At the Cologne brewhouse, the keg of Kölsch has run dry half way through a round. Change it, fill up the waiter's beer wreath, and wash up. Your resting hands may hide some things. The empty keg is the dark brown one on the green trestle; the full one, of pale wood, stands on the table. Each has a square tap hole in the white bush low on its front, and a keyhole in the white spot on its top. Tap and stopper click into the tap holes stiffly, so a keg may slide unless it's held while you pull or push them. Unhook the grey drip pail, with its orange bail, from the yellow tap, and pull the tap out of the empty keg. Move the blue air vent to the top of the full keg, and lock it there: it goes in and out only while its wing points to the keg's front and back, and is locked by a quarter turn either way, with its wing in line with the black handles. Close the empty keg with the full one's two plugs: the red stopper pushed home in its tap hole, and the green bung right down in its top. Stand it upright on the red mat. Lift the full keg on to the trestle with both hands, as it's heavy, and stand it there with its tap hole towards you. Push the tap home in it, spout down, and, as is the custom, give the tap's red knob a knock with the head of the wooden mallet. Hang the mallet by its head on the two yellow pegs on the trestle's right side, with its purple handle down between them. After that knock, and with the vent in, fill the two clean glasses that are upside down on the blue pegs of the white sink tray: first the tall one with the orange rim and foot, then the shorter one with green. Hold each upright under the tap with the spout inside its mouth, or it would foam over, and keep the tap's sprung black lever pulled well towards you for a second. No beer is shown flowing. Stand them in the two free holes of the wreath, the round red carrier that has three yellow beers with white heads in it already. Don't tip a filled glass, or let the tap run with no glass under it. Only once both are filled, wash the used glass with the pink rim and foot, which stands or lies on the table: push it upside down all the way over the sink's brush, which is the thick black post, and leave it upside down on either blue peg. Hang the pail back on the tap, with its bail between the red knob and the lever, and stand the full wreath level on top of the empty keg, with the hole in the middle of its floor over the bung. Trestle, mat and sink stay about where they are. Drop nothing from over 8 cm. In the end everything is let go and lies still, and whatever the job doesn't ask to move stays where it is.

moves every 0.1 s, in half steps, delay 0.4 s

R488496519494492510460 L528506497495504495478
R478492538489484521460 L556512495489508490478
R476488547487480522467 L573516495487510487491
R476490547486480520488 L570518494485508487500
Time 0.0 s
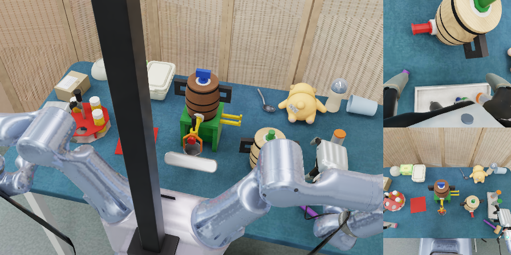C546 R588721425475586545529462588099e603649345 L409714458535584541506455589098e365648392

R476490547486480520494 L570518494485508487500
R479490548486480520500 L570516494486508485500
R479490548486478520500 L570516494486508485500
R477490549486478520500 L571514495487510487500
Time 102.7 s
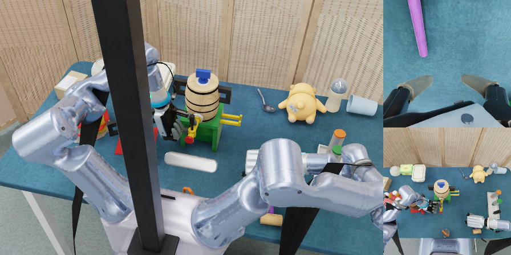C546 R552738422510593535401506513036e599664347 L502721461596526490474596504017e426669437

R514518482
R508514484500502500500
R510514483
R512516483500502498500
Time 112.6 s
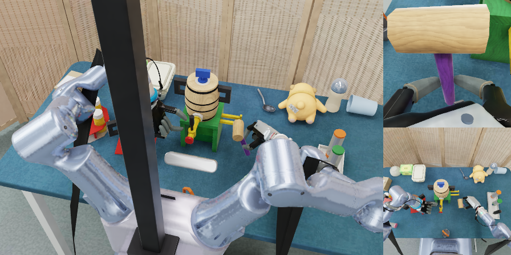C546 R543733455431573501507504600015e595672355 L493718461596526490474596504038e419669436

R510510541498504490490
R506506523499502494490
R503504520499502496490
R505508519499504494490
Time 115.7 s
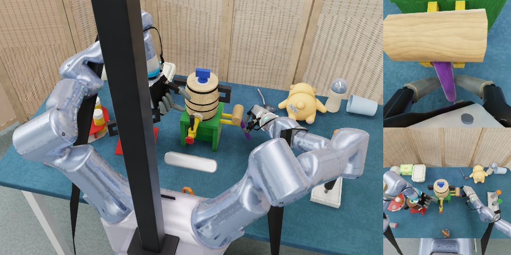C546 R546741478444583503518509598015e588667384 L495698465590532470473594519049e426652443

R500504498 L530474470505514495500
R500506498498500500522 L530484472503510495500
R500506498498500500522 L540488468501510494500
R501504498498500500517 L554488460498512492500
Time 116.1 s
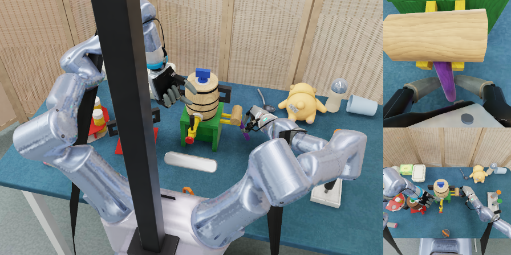C546 R545742479444583503517509598015e587668384 L501688459587530460481594528049e428646443

R498500500500500500505 L557492462498512492500
R512480499 L557496464496510493500
R527458500 L558500466494508493500
R550458494499508496528 L560504467492508494500
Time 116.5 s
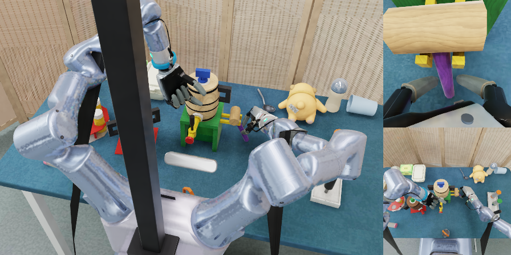C546 R545743478444583502518510598024e587668384 L508684453584527454487594531049e431644443

R563470487498518492528 L560506467492508494500
R566478482498522492516 L536506479495504497500
R566478482498522492505 L512504491
R566474484498520492500
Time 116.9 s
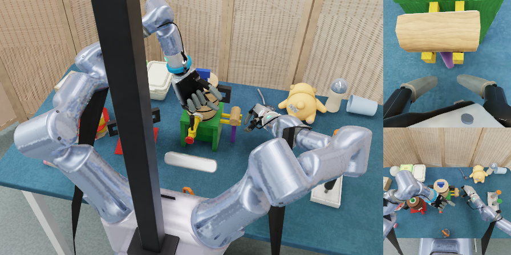C546 R548738478444583503519510598031e590664383 L520683447583521448494596529049e438645443

R564472485498520492500e515462492
R564470485498522492500
R564472483498520490500
R562472483500520490500
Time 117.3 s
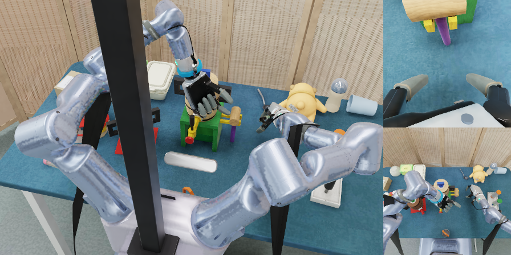C546 R560734475449586508532510594049e593658380 L526683443582517445498597526049e443645442

R564472485500522492500
R564472485498522492500
R564472485498520492500
R562474483500520492500
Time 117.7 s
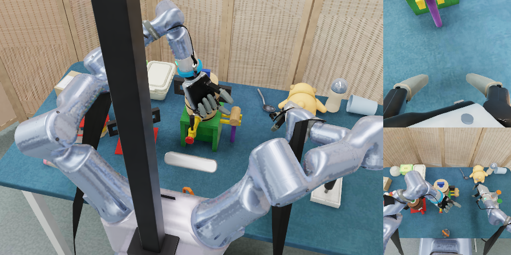C546 R573728471456589514546509589049e596652379 L526683443582517445497597526049e443645442

R562476483500522492500
R566480482498522492500
R566480484498522492500
R566484484498522492500
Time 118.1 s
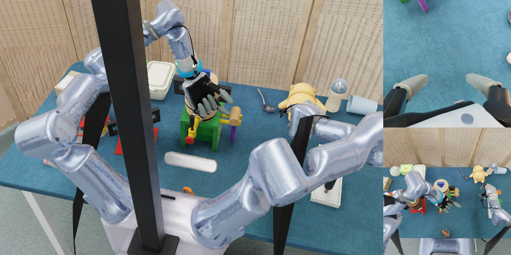C546 R585724468464591519558507581049e597648378 L526683443582517445497596526049e443645442

R566486484498522492500
R566492484498522492500
R566496484498522492500
R560502486497520495500
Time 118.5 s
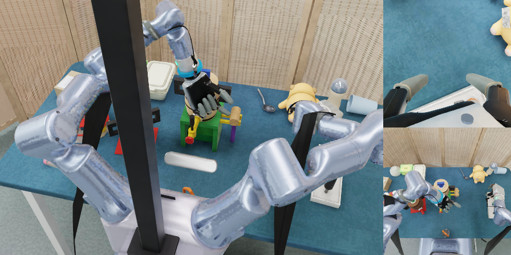C546 R597720464472593522570504571049e598645377 L526683443582517445497596526049e443645442

R548508486497516497500
R537510489497512497500
R521508493498508499500
R518506496498506499500
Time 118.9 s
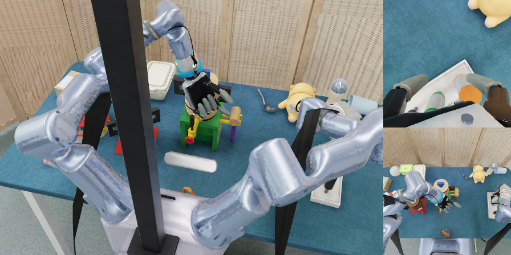C546 R611719461481595524580501560049e598645377 L526683443582517445497596526049e443645442

R518508496498506499500
R517508494500506498500
R513508495500506500500
R514506497
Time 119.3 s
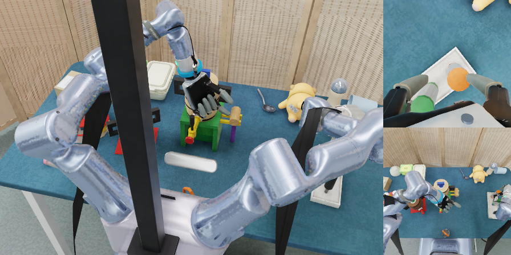C546 R618720459485596524585500553049e597646378 L526683443582517445497596526049e443645442

R516506496498506500500
R513506495e496498509
R510506498500504498500
R506502499
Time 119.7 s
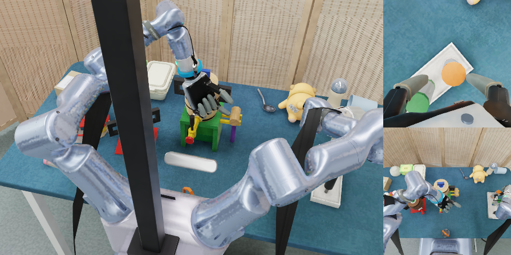C546 R621722458486596524586500550049e597647378 L526683443582517445497596526049e443645442

hold
hold
hold
R497518505
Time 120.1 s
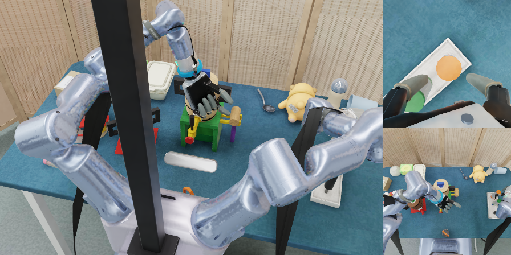C546 R623723457488596524588500548049e597647379 L526683443582517445497596526049e443645442

R494534510
R490544511
R488544511
R492532508
R495520505
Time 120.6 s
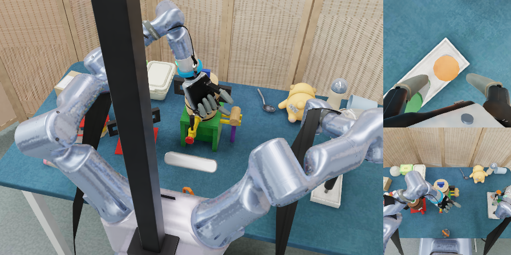C546 R623724458489596524588499547049e596648380 L526683443582517445497596526049e443645442

R499506504500500500471
R499504502500500502471
R498502500500500502486
R500500500500500500492
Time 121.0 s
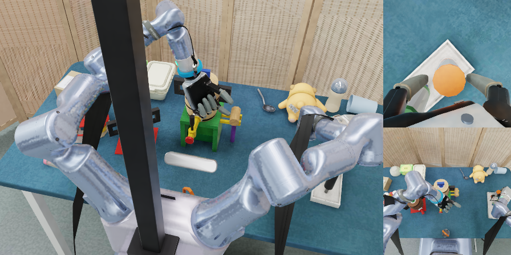C546 R622732459488596524588499547049e594653382 L526683443582517445497596526049e443645442

R500462500500500500492
R500422500500500500492
R505392505
R505390505
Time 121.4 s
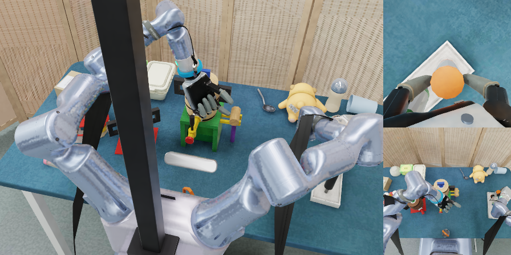C546 R622732460488596524588499547038e594653382 L526683443582517445497596526049e443645442

R505392503
R505392503
R482424500508490490490
R456456498516478482490
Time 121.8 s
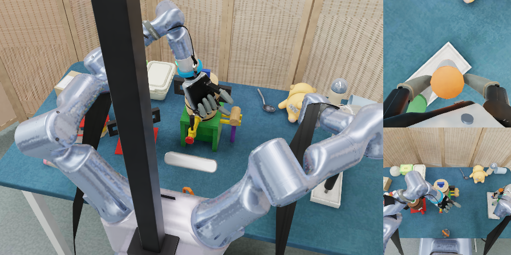C546 R621719459487597523588500548038e596644381 L526683443582517445497596526049e443645442

R442482491515472476490
R450484487514474474490
R448486490514474474490
R444490489514474474490
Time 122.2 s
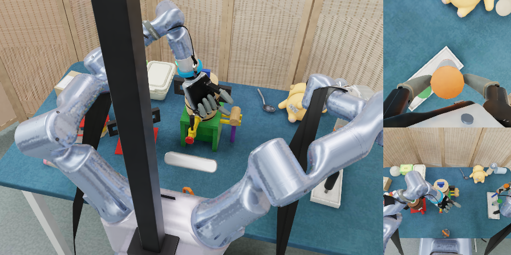C546 R618702460490596527586494551038e597634378 L526683443582517445497596526049e443645442

R443492487514474472490
R441492487514474472490
R443494485514476472490
R441494485514476472490
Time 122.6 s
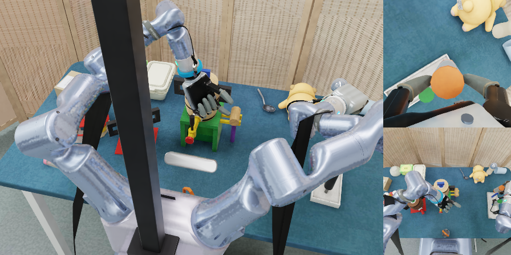C546 R608698458501593537572474564038e598638376 L526683443582517445497596526049e443645442

R441496483514476472490
R441496483514478472490
R440498481513478470490
R440496481515478470490
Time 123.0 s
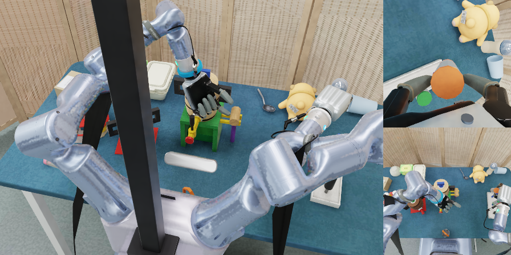C546 R596696456512587547552454572038e598647377 L526683443582517445497596526049e443645442

R440496479515480470490e488562482
R440496479516480472490e489562472
R441500477516480474490
R441498475515480470490
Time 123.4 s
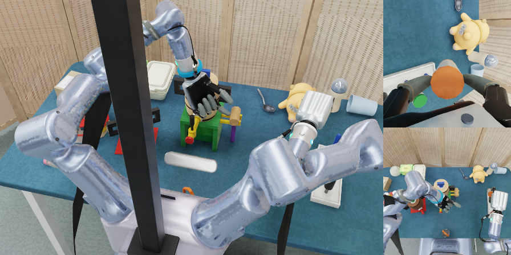C546 R585696452522579557529439573038e595657379 L526683443582517445497596526049e443645442

R440498473515482470490e486546475
R440498473518482471490e489546463
R442500471518482471490
R441498469517482469490
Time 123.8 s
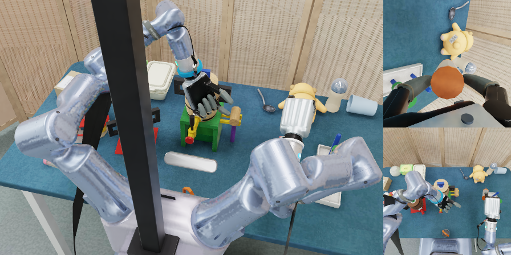C546 R573695448529566569504427568038e592668376 L526683443582517445497596526049e443645442

R441496467520482471490e488532468
R443496466520482471490e492532459
R445496466520484471490
R445494466520484471490
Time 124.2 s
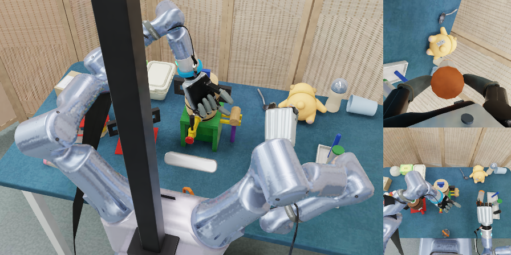C546 R561695442533550580478422558038e589676372 L526683443582517445497596526049e443645442

R444494462522484472490
R443492460523484474490e491520469
R448492461521484476490e496516466
R459494467520488479490
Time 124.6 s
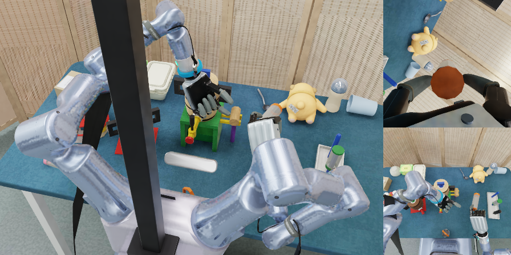C546 R550694436531532590455422543038e587681367 L526683443582517445497596526050e443645442

R467494475517490484490
R482494486508494492490
R485494487506494492490e504500483
R484494485508494492490e503502479
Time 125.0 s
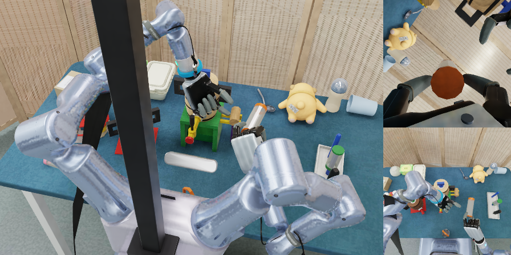C546 R539692428525513596437426526038e585684363 L526683443582517445497596526050e443645442

R487496487508496492490
R489496490507496494490
R489496490507496494490
R489494490507498494490
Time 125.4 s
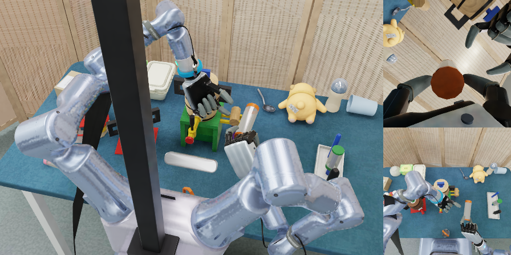C546 R534691425520504598431429517038e584685362 L526683443582517445497596526050e443645442

R489494490505498495490e501502487
R490496492505496495490e503502485
R497498497
hold
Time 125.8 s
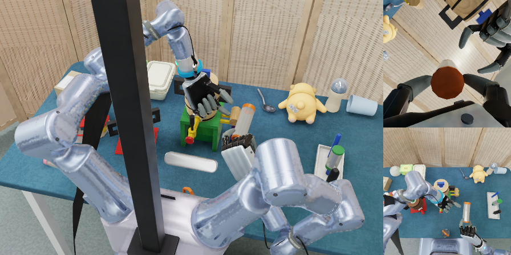C546 R532691422518499598427432512038e584685361 L526683443582517445497596526050e443645442

hold
hold
hold
L514504490
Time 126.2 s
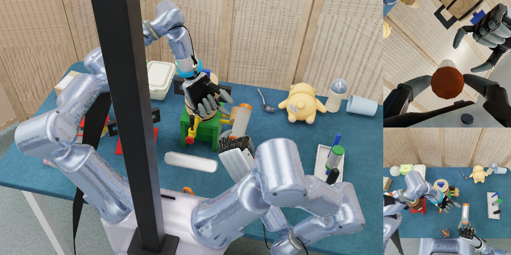C546 R530690421516496599426434509038e584685360 L526683443582517445497596526050e444645442

L530506480
L541508474
L539508474
L527506483
L516504490
Re500502484 L508502498502500500471
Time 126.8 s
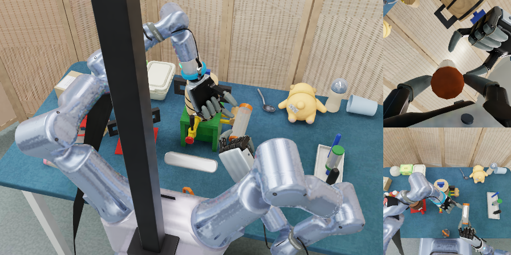C546 R530690421516495599425434509038e585685360 L529684441582517445497597526050e446646441

Re500502484 L503502497502502500471
L500500500502500500486
L500500500500500500493
R500502500498500500524 L500500500500500500493
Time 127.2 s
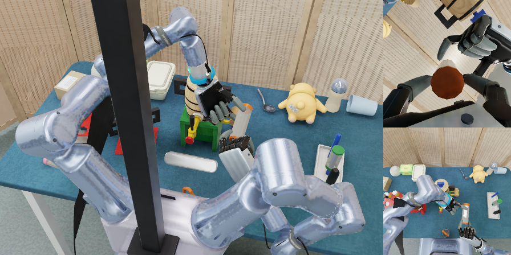C546 R530690421516495599425434509038e585685360 L534685438582517445497597526050e450646440

R500502500498500500524 L500500500500500500493
R500502500500500500513
R500500500500500502505
R494500477
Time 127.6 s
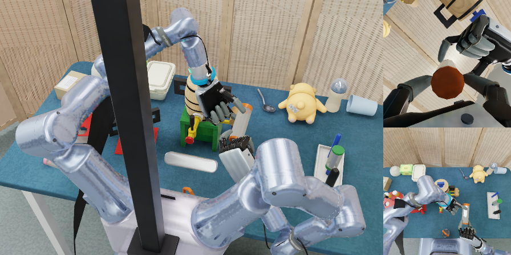C546 R530690421516495599425434509038e585686358 L535685438582518445497596527037e450646439

R491500453
R488502441
R489504443
R492502465 L474496512509502494490
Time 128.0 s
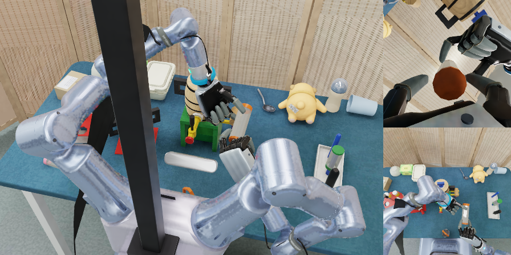C546 R531690421516495599425434509049e585686357 L534686438582518445497596527037e450646439

R495500487e499502478 L448492525516504488490
Re500500484 L432492535519502485490
L432490535521500485490
R484504518490494492483 L433492530521500483490
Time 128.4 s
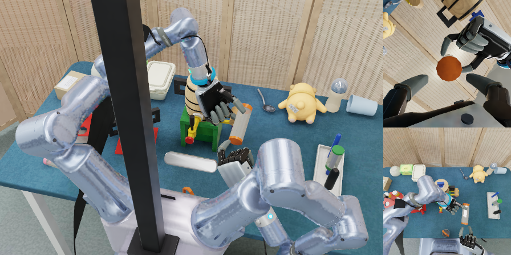C546 R529691411516495599425434509049e584687351 L534685437581518445498596528037e448647440

R470508538477488483483 L433494530521500483490
R468514547472486478493 L432498526521498483490
R467514545472486478500 L432500524520498481490
R466514545474486477500 L429506521520498481490
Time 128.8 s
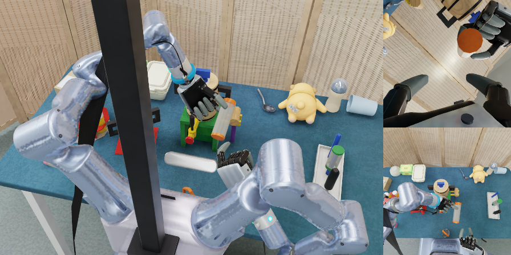C546 R528691410516497599425434510048e585686350 L521684442582517445508591540037e432653442

R466512547474486477500 L431508521520494481490
R466512547474486477500 L431516514520494481490
R466510547474486477500 L433520512522494478490
R466512547474486477500 L434528509522492478490
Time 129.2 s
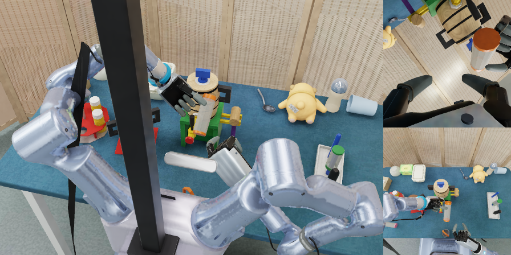C546 R521693419507513599416447513038e593676355 L508684447583515446519583553037e414662438

R468510547474488477500 L438534509522490480490
R468510547474488477500 L446544507522488480490
R466510547475486479500 L453550503523488482490
R466510547474486477500 L466556502523488484490
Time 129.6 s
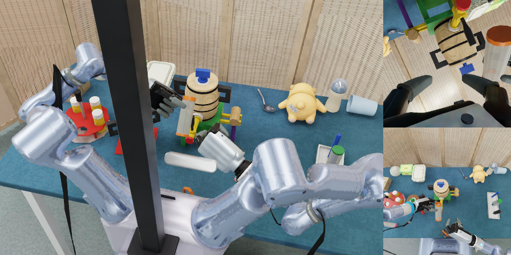C546 R514695428501531595408463513038e597664365 L494688449586512450529570566037e398675423

R466508549474486477500 L472560505525488486490
R466506549475486479500 L484566504524488488490e508518377
R466506549478486476500e461426559 L489568507524486490490e501500399
R481502533490492484500 L499568506525488494490
